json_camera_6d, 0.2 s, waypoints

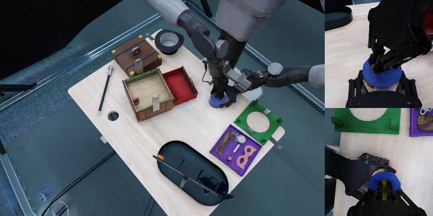R 252 -50 942, 29 62 73, -65 69 -33, 8. L 248 -39 980, -89 44 12, -35 -84 42, 66. Camera 879, 0 -45 -90
{"right": {"position": [0.252, -0.050, 0.942], "rotation": [0.703, 0.383, -0.599, -0.651, 0.686, -0.325], "gripper": 0.008}, "left": {"position": [0.248, -0.039, 0.980], "rotation": [-0.286, -0.335, -0.898, -0.351, -0.835, 0.423], "gripper": 0.066}}

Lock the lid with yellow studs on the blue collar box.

{"right": {"position": [0.251, -0.049, 0.942], "rotation": [0.700, 0.384, -0.602, -0.654, 0.682, -0.327], "gripper": 0.023}, "left": {"position": [0.247, -0.039, 0.980], "rotation": [-0.284, -0.328, -0.901, -0.365, -0.832, 0.418], "gripper": 0.072}}
